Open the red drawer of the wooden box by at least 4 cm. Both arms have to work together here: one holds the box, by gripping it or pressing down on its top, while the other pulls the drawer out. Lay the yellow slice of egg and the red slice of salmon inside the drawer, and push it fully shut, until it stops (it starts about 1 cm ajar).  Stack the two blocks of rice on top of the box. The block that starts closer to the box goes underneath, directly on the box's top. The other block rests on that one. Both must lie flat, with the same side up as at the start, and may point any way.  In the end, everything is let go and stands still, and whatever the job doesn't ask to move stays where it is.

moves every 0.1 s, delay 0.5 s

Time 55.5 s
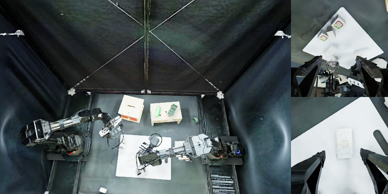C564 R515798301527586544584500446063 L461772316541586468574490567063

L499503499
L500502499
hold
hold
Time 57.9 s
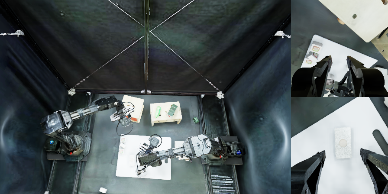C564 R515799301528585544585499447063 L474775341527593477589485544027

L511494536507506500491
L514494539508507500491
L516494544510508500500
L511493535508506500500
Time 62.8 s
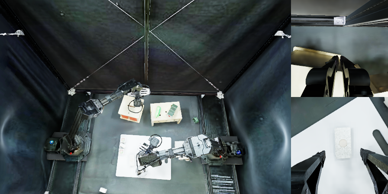C564 R515799301528585544585499447063 L496789390517598505599483498000

L499509481
L500509480498501502500
L500510482497502502500
L501510485497501502500
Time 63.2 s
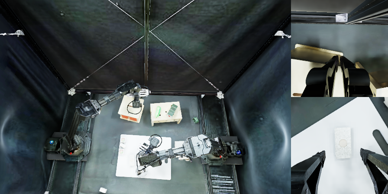C564 R515799301528585544585499447063 L494788388518598506598483498000

L502511486497501502500
L502512486497502502500
L503511486497502502500
L502511486497501502500
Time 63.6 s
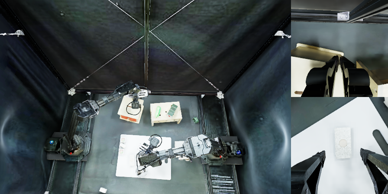C564 R515799301528585544585499447063 L493787387518598507598482499000

L502511488498501502500
L502510489498501502500
L503509490498501502500
L503510489498501502500
R503510504 L507503500498501502500
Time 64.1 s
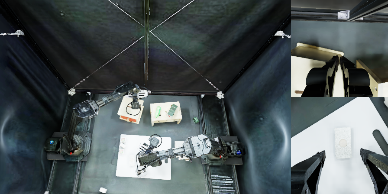C564 R515799301528585544585499447063 L493787386518598507598482499000

R506521507 L511496510498502502500
R507524508 L511482510
R507522510 L506470511
R506521510 L502463509
R505515508 L500475508
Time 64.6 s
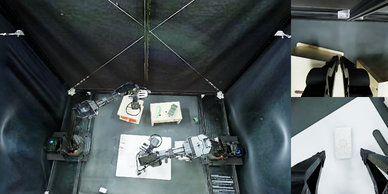C564 R515800301528585544585499447063 L493787386518598507598482499000

R504512507 L495487494498499501500
R504512506 L490492480497499501500
R504511506 L490492479497499501500
R503507504 L490491473497499501500
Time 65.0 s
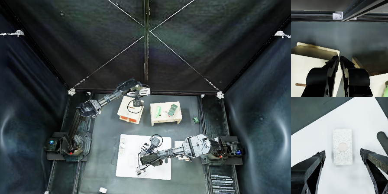C564 R517807302528586544585499448063 L496779387517599504599484497000

R502503503 L488495469497499501500
R501502503 L486496464496499501500
R501502503 L490498474
R501502503 L490499474497499500505
